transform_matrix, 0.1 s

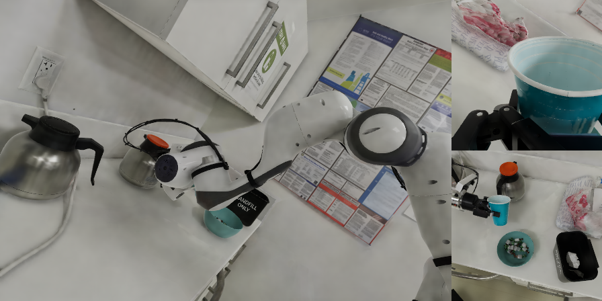R 707 30 161, 48 -86 -19, -70 -50 50, 76. Camera 62 665 425, 70 -70 -14, -54 -65 53
matrix: 0.525 -0.704 0.478 0.707 0.110 -0.501 -0.858 0.030 0.844 0.503 -0.186 0.161; gripper: 0.076

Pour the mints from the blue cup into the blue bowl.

matrix: 0.218 -0.895 0.388 0.706 -0.121 -0.419 -0.900 0.027 0.968 0.149 -0.200 0.125; gripper: 0.075
